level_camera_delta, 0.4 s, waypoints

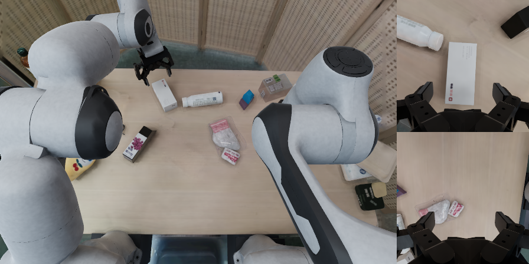R 228 605 217, 2 100 -1, 2 -1 -100, 85. L -143 787 526, 14 95 -27, -87 -1 -49, 85. Camera 903, 2 93 36, 100 -2 0

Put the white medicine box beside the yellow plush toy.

L514591482497507498500
